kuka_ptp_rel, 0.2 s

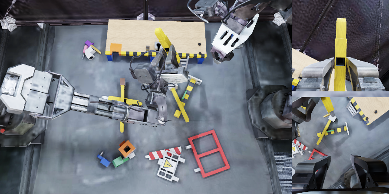R joints -27 -14 9 5 93 17, 110 -198 269, -7 7 -100, 73 -67 -9, 39. L joints -6 38 -8 -85 -89 23, 164 -60 216, 98 -18 6, -18 -79 59, 19. Camera -177 20 787, 31 -1 -95, -3 -100 0

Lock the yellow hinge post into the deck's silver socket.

R: PTP_REL {A1 -1.27, A2 -5.09, A3 5.79, A4 -0.82, A5 -0.68, A6 0.42}
R: GRIP(39.2)
L: PTP_REL {A1 1.50, A2 0.85, A3 -0.53, A4 1.66, A5 -0.56, A6 4.87}
L: GRIP(0.0)
